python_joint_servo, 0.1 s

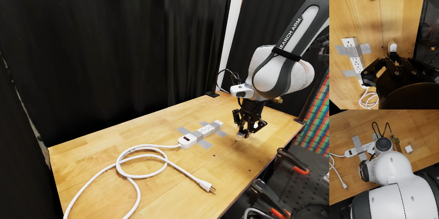R joints -10 6 -2 -161 1 168 -97, 362 -85 66, 1 -2 -100, -99 11 -1, 27. Camera 146 543 460, 68 -58 -45, -64 -77 3
arm.servo_j([-0.176, 0.109, -0.037, -2.808, 0.011, 2.924, -1.695])
arm.gripper.move(0.027)

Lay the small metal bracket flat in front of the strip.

arm.servo_j([-0.230, 0.206, -0.006, -2.760, 0.062, 2.963, -1.855])
arm.gripper.move(0.000)
